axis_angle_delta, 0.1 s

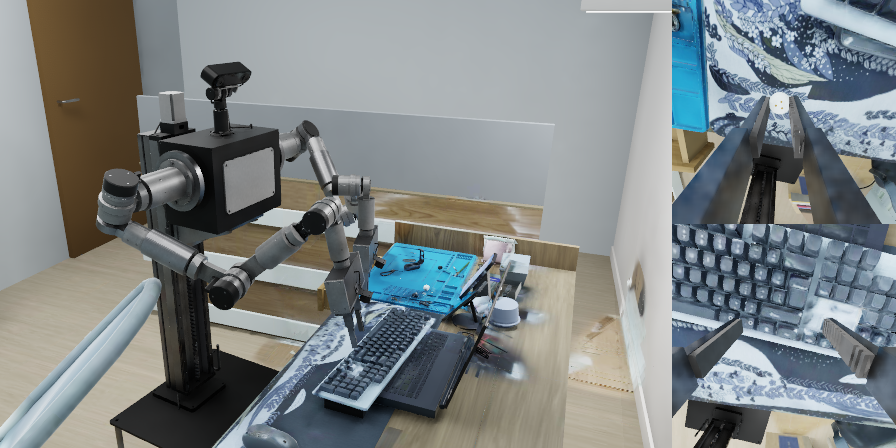R 598 -171 103, 20 6 -98, 27 -96 -1, 67. L 488 84 70, 1 0 -100, 31 -95 0, 16. Base. Camera 1152 -1229 809, -47 81 -34, 87 50 0

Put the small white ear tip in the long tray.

right position: 0.0 0.0 0.0; rotation: -0.78 0.01 0.63 0.1; gripper: 6.7
left position: 0.0 0.0 1.2; rotation: 0.07 0.02 -1.00 0.2; gripper: 1.0
base: 0.0 0.0 0.0
